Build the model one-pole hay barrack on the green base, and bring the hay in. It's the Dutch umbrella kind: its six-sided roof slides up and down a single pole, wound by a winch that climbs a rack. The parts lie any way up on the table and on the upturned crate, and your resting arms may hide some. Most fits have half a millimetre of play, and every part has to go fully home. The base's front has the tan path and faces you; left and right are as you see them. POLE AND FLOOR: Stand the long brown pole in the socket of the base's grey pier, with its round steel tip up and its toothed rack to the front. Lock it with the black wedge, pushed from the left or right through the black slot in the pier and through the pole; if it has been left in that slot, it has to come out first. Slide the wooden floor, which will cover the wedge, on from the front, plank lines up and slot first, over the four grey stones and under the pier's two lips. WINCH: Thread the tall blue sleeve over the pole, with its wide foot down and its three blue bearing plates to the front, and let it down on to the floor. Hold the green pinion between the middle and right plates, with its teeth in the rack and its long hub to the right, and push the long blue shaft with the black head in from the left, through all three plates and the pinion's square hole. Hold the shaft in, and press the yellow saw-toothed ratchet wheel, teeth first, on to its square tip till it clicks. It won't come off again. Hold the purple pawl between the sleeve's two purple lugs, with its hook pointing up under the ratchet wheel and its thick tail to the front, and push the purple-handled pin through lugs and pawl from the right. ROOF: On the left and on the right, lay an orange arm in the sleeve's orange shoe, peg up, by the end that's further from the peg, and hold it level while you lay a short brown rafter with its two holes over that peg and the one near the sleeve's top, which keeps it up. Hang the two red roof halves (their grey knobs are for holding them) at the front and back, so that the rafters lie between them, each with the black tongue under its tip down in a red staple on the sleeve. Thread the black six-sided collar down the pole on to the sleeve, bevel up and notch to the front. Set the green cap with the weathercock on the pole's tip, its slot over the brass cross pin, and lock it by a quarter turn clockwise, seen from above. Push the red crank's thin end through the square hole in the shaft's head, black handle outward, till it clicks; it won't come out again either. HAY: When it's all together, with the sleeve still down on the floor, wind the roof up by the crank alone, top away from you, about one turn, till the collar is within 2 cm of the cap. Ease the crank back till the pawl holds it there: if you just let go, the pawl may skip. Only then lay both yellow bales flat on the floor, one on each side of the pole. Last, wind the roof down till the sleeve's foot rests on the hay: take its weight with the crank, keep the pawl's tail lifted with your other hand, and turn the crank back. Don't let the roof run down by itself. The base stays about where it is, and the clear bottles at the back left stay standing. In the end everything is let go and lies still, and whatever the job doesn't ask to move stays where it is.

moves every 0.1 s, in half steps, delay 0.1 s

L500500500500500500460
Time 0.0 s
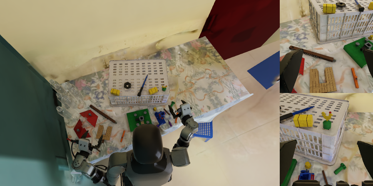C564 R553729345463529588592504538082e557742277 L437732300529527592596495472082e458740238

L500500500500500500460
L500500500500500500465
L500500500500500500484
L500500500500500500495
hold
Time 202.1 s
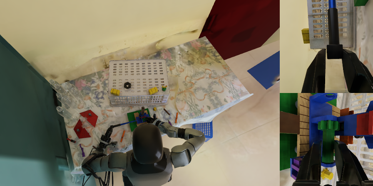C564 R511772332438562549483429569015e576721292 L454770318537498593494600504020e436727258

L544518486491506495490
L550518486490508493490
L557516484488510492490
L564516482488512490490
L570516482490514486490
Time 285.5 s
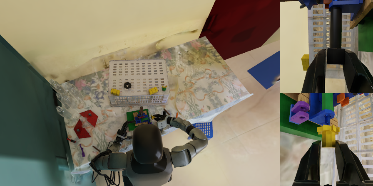C564 R524772336422551537488430570016e579721289 L479770328538493592498600509020e444737262

L513494498501504496490
R501502498 L515494498502504494490
R499502497 L516494497502504494490
R495502496 L513494498501504496490
R493502496 L515494498501504496490
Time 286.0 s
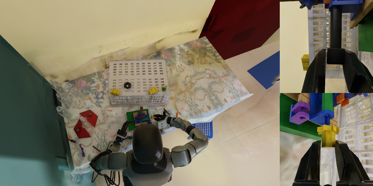C564 R524772336423551537488430571016e579721288 L479770328538493592498600509020e444737262

R490502497 L514494496502504494490
R487500496 L514494496502504494490
R489500496 L513494498501504496490
R489500495 L515494498501504496490
R489500495 L516494497502504494490
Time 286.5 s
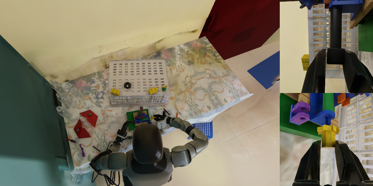C564 R523773336423552538487430571016e579721288 L479770328538493592498600509020e444737262

R489500495 L516494497502504494490
R489500495 L513494498502504494490
R489498495 L513494498501504496490
R489498495 L513494498501504496490
R489498496 L516494497502504494490
R489498496 L516494497502504494490
R488498498 L514494496502504494490
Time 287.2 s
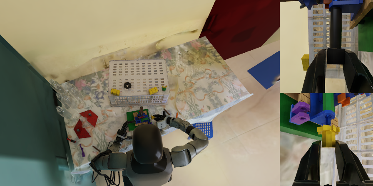C564 R523773336423552538487430571016e579721288 L479770328538493592498600509020e444737262

R488498498 L513494498502504494490
R489500496 L515494498502504494490
R489500496 L516494497501504496490
R489500496 L513494498501504496490
R489500496 L515494498502504494490
R489500496 L513494498500504494490
R489498496 L513494498502504494490
R489498496 L516494497502504494490
R489498496 L513494498499504496490
R489498496 L513494498499504496490
R489498496 L516494497502504494490
R490498497 L514494496502504494490
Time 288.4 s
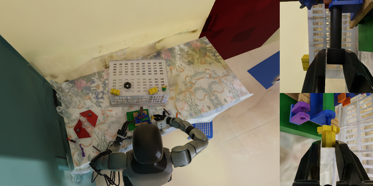C564 R523773336424552538487430571016e579721289 L479770328538493592498600508020e444737262

R490498497 L513494498502504494490
R490498497 L515494498502504494490
R490498497 L513494498502504494490
R491498495492498500490 L513494498502504494490
R491498495484498497490 L513494498502504494490
R491498495476498495490 L513494498502504494490
R493498496475498494490 L513494498502504494490
R494498494472498496490 L513494498502504494490
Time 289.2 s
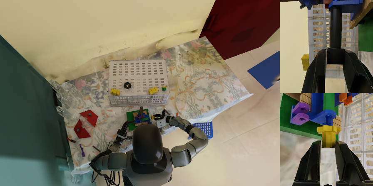C564 R523773336426560531484439578016e579720290 L479770328538493592498600509020e444737262

R494498494472500496490 L513494498502504494490
R495498494470500495490 L513494498502504494490
R495498494470500495490 L513494498502504494490
R497498495470500495490 L513494498501504496490
R497498495471500493490 L513494498499504496490
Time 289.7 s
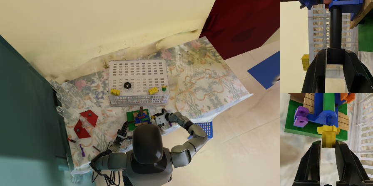C564 R523773335430569518481458589016e577718293 L479770328538493592498600509020e444737262

R497498495471500493490 L515494498502504494490
R497498497473500494490 L515494498502504494490
R499498497473500494490 L513496498502504494490
R499498497471500493490 L513494498502504494490
R501498496471500493490 L513494498502504494490
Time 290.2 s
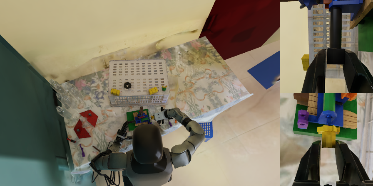C564 R523773335435576502478479595016e574717297 L479770328538493592498600509020e444737262

R501498496471502493490 L513494498499504496490
R506496500473502494490 L513494498499504496490
R508496500471502491490 L515494498502504494490
R506496502479502493490 L515494498502504494490
R504496501485502495490 L513494498502504494490
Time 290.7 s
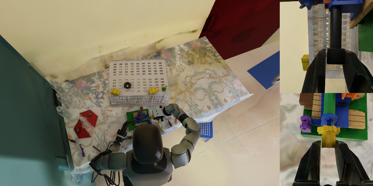C564 R523773334439578487478499597016e570717301 L479770328538493592498600509020e444737262

R499496502492502498490 L513494498502504494490
R496496501 L513494498502504494490
R496496501 L513494498502504494490
R496496501 L513494498502504494490
R497496501 L513494498502504494490
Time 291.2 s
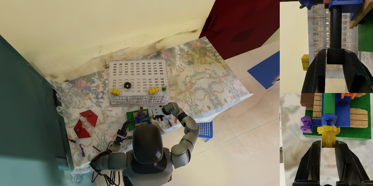C564 R523773334440579485479503598016e568717302 L479770328538493592498600509020e444737262

R497496501 L513494498502504494490
R497496501 L513494498502504494490
R497496501 L513494498502504494490
R497496503 L513494498502504494490
R497496501 L515494498502504494490
R497496501 L513494498502504494490
R496496501 L513494498501504496490
R496496501 L515494498502504494490
R497496501 L515494498502504494490
R497496501 L513494498502504494490
R496498501500500500490 L513494498501504496490
R494500500503502497490 L513494498501504496490
R490500499 L515494498502504494490
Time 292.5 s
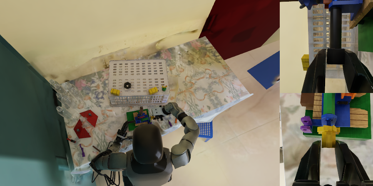C564 R523773334441579485479503598016e568717302 L479770328538493592498600509020e444737262

R485500495 L515494498502504494490
R478500495 L513494498502504494490
R473500494 L513492498502504494490
R468498494 L515492498502504494490
R461498492 L515492498502504494490
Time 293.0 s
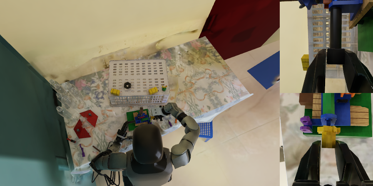C564 R522774334444581486482504598016e568716303 L479770328538493592498600509020e444737262

R462498494503494505490 L515492498502504494490
R463496499502494507490 L513492498502504494490
R465496498501494509490 L515494498502504494490
R466494494503494509490 L515492498502504494490
R467494492505494510490 L513492498502504494490
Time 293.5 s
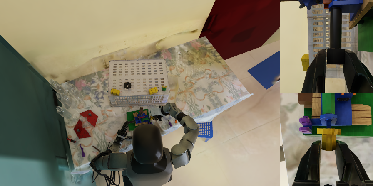C564 R522775333446583485482505598016e568716303 L479770328538493592498600509020e444737262

R468492490503494509490 L515492498502504494490
R468490490503494511490 L515492498502504494490
R468488490501494511490 L513492498502504494490
R467486492501492511490 L515492498502504494490
R466484494501492511490 L515492498502504494490
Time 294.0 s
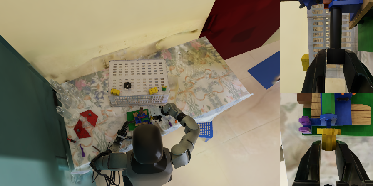C564 R522775334446583487483504598016e568716303 L479770328538493592498600509020e444737262

R466486496501492511490 L515494498502504494490
R465488498501492511490 L513492498502504494490
R466488496501492511490 L513492498502504494490
R466490494503494511490 L515492498502504494490
R466490494503494511490 L515492498502504494490
R466490494503494511490 L515492498502504494490
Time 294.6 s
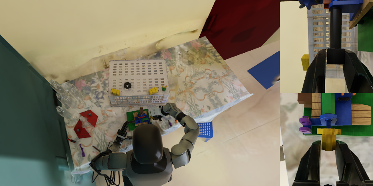C564 R522775333446583486483505598016e568716303 L479770328538493592498600509020e444737262

R466490494503494511490 L515492498502504494490
R466490494503494511490 L513492498502504494490
R466490494503492511490 L513494498502504494490
R466490494503492511490 L515492498502504494490
R466490494503494511490 L515492498502504494490
R466490494503494511490 L515492498502504494490
R466490494501494511490 L515492498502504494490
R466490494501492511490 L515492498502504494490
R466490494501492511490 L515492498502504494490
R466490494503494511490 L515492498502504494490
R466490494503494511490 L515492498502504494490
R466490494503494511490 L515492498502504494490
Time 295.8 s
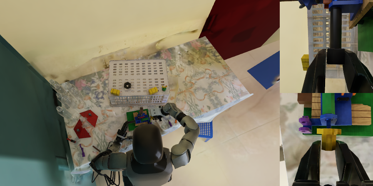C564 R522775334446583487482504598016e568716303 L479770328538493592498600509020e444737262

R466490494501494511490 L515492498502504494490
R466490494501494511490 L515492498502504494490
R468490494501494509490 L513492498502504494490
R468490494503492505490 L515492498502504494490
R470490495503492503490 L515492498502504494490
R472490496503492503490 L515492498502504494490
R472490496503492503490 L515492498502504494490
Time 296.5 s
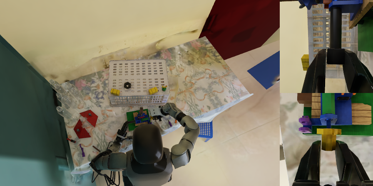C564 R522775333448584486482505598016e568716303 L479770328538493592498600509020e444737262

R474490496504492501490 L515492498502504494490
R476492497504492501490 L513492498502504494490
R476492497504492501490 L515492498502504494490
R478492497504494501490 L515492498502504494490
R478492497504494499490 L515492498502504494490
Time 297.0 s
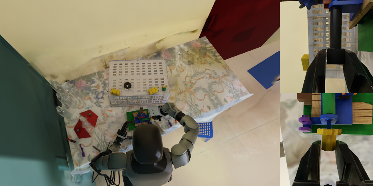C564 R522775334452586487482505598016e568715304 L479770328538493592498600509020e444737262

R480492498504494499490 L515492498502504494490
R480492498504492499490 L513492498502504494490
R482494498504492499490 L515492498502504494490
R482494498504494499490 L515494498502504494490
R484494499503494499490 L513494498502504494490
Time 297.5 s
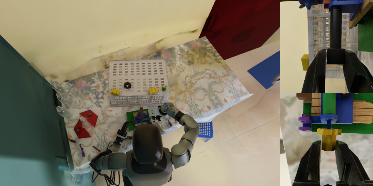C564 R522774334456589488481504598016e567714305 L479770328538493592498600509020e444737262

R484494497503494497490 L513492498502504494490
R486494498503494497490 L515492498502504494490
R486496498503494497490 L515492498502504494490
R488496498503494497490 L513492498502504494490
R490496499503496497490 L515492498502504494490
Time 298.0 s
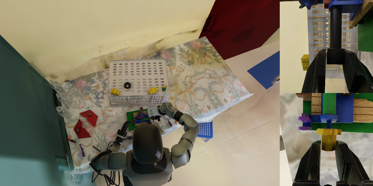C564 R523774334461591488481504598016e566713305 L479770328538493592498600509020e444737262

R490496499503496497490 L515492498502504494490
R492496500503496497490 L513494498502504494490
R490496499503496497490 L515494498502504494490
R490498499503496497490 L515492498502504494490
R482498498 L513492498502504494490
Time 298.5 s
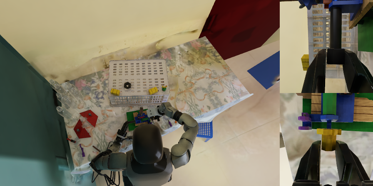C564 R523774334464593489481504598016e566712306 L479770328538493592498600509020e444737262

R476498497 L513492498502504494490
R470496495 L515492498502504494490
R462496494503494503490 L515492498502504494490
R463498497503492505490 L513492498502504494490
R463498499502492507490 L515492498502504494490
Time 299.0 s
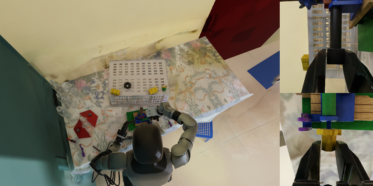C564 R522774334469594489483506598016e565712307 L479770328538493592498600509020e444737262

R463498497503492509490 L515492498502504494490
R464500495505490510490 L513492498502504494490
R464498493505490512490 L513492498502504494490
R465496491505492512490 L515492498502504494490
R466494489505492512490 L515492498502504494490
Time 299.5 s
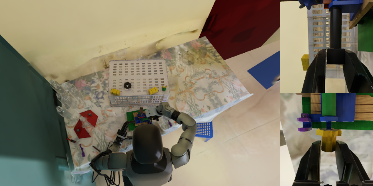C564 R522774334469594489483506598016e564712307 L479770328538493592498600509020e444737262

R466492489503492509490 L513492498502504494490
R465490491501492511490 L515492498502504494490
R464490493501490511490 L515492498502504494490
R465490498501490511490 L513492498502504494490
R465492499501490511490 L513492498502504494490
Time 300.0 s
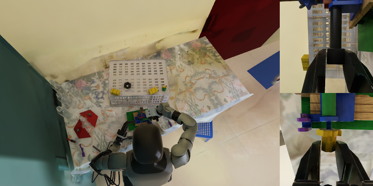C564 R522774334469595490483505598016e564712307 L479770328538493592498600509020e444737262

R465494498501490511490 L515492498502504494490
R466494494503490511490 L515492498502504494490
R466494496503492511490 L513492498502504494490
R464494495503492511490 L513494498502504494490
R464494495503492511490 L515492498502504494490
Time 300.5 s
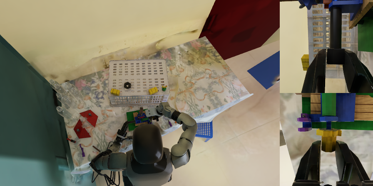C564 R522774334469594489483506598016e564712307 L479770328538493592498600509020e444737262

R466494496503492511490 L515492498502504494490
R464494495503492511490 L515492498502504494490
R464494493503492511490 L513492498502504494490
R466494494503492511490 L515494498502504494490
R464494495503492511490 L515492498502504494490
R464494495503492511490 L513492498502504494490
R466494494503492511490 L515492498502504494490
R464494493503492511490 L515492498502504494490
R464494495503492511490 L513492498502504494490
R464494495503492511490 L513492498502504494490
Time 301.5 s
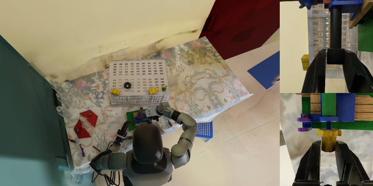C564 R522774334469595489483506598016e564712307 L479770328538493592498600509020e444737262

R468494494502490513490 L515492498502504494490
R470494495502490515490 L515492498502504494490
R472492496501490517490 L513494498502504494490
R474492496499492516490 L515492498502504494490
R476492497498494518490 L515492498502504494490
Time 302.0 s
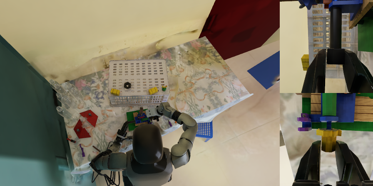C564 R522775334466594489481505598016e565713306 L479770328538493592498600509020e444737262

R480492496498494518490 L513492498502504494490
R482490497499494516490 L513492498502504494490
R484490497498494514490 L513494498502504494490
R486490498496496513490 L515494498502504494490
R488490498497496516490 L513492498502504494490
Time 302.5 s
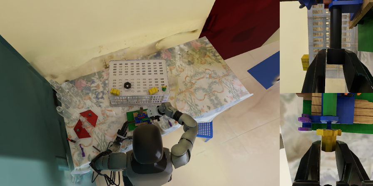C564 R522775334461591488479504598016e566713306 L479770328538493592498600509020e444737262

R484490499498496514490 L513492498502504494490
R480490498498496512490 L515492498502504494490
R476490497500498508490 L515492498502504494490
R468490494500498508490 L513494498502504494490
R464490493500498508490 L513494498502504494490
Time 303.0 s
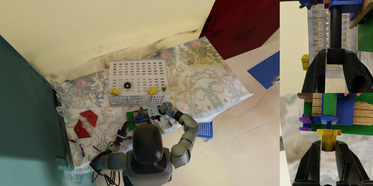C564 R522774334458590487479505598016e566714305 L479770328538493592498600509020e444737262

R459490491500496508490 L513492498502504494490
R458492493500494508490 L515492498502504494490
R457492497501494511490 L515492498502504494490
R459494496502492513490 L513494498502504494490
R459494491502492513490 L513492498502504494490
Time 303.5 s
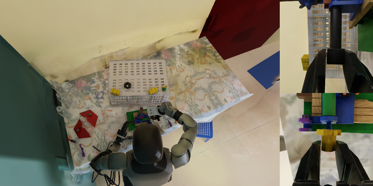C564 R522774333460591486481507598016e566714306 L479770328538493592498600509020e444737262

R459494489504492514490 L515492498502504494490
R460492488504492514490 L515492498502504494490
R460490488502492513490 L513492498502504494490
R460488488500492513490 L515492498502504494490
R459486489500492513490 L515492498502504494490
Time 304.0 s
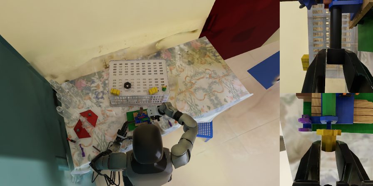C564 R522774334460591487481506598016e566714305 L479770328538493592498600509020e444737262

R459486491500492513490 L513492498502504494490
R458486493500490513490 L515492498502504494490
R459488496500490513490 L515494498502504494490
R460490494500490513490 L515492498502504494490
R459490491502490513490 L515492498502504494490
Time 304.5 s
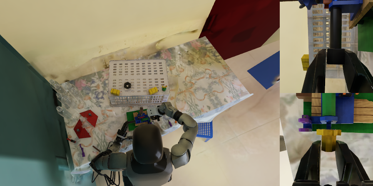C564 R522774333460591486482507598016e566713306 L479770328538493592498600509020e444737262

R459490491504490514490 L515492498502504494490
R459490491502490513490 L513492498502504494490
R459490491502490513490 L515492498502504494490
R461490492502492513490 L515494498502504494490
R459490491502492513490 L513492498502504494490
R459490491502490513490 L513492498502504494490
R459490491502490513490 L515492498502504494490
R459490491502490513490 L515492498502504494490
R461490492502490513490 L515492498502504494490
R459490491502490513490 L513492498502504494490
R459490491502490513490 L513494498502504494490
R459490491502490513490 L515492498502504494490
R459490491502490513490 L515492498502504494490
R500500500500500500490 L513494498502504494490
L515492498502504494490
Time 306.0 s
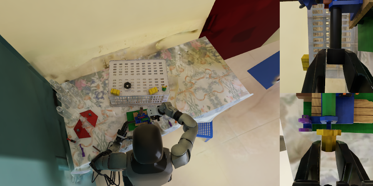C564 R522774334460591487481506598016e566713306 L479770328538493592498600509020e444737262

R496500499 L515492498502504494490
R494500498 L513492498502504494490
R492498498500498500490 L513492498502504494490
R492498498501498496490 L513492498502504494490
R492498498501496496490 L515492498502504494490
R490498497504496495490 L515492498502504494490
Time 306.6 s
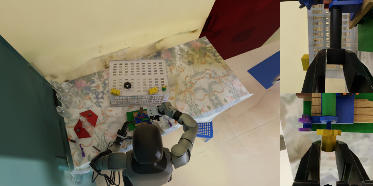C564 R522774334462592487482506598016e565713306 L479770328538493592498600509020e444737262

R490498499504494495490 L513494498502504494490
R490498499504494495490 L513492498502504494490
R486498498503496497490 L515494498502504494490
R482496497 L515492498502504494490
R475496494 L513492498502504494490
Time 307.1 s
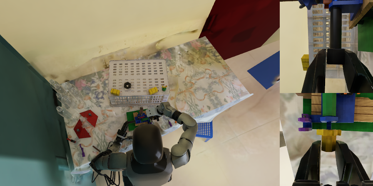C564 R522774334467594488482506598016e564712307 L479770328538493592498600509020e444737262

R468498494501494503490 L513492498502504494490
R461498492501494503490 L515492498502504494490
R454496492503492505490 L515492498502504494490
R456498495503492509490 L513492498502504494490
R455498497503490511490 L515492498502504494490
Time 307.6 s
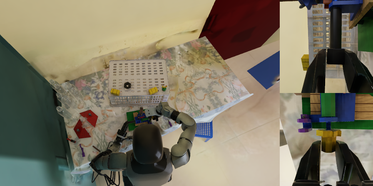C564 R522774333471595488485508599016e563712307 L479770328538493592498600509020e444737262

R456498495505488512490 L515492498502504494490
R456500493505488512490 L513492498502504494490
R457498491507488513490 L515492498502504494490
R458496487504490514490 L515492498502504494490
R458494487504490514490 L513492498502504494490
